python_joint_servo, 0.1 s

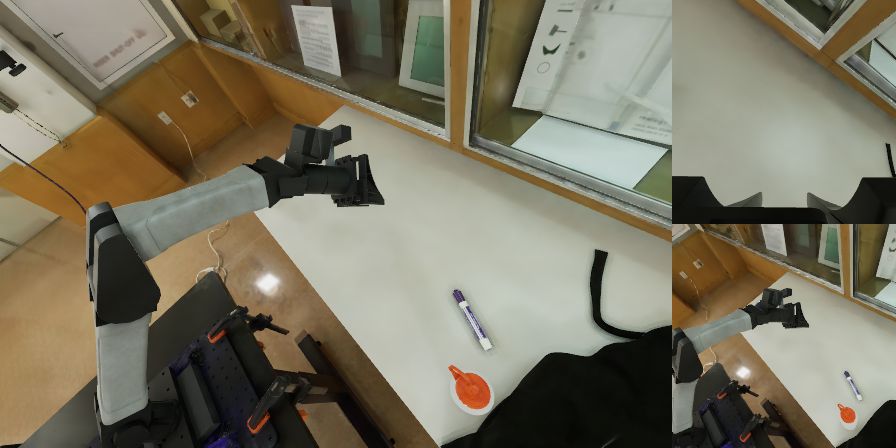R joints 5 140 113 -21 10 -27, 603 0 143, 68 -12 -72, 30 -85 43, 46. Camera 409 -328 617, 17 60 -79, 70 -64 -33
arm.servo_j([0.081, 2.441, 1.979, -0.360, 0.171, -0.478])
arm.gripper.move(0.046)

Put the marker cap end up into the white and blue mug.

arm.servo_j([-0.047, 2.429, 1.983, -0.420, 0.123, -0.832])
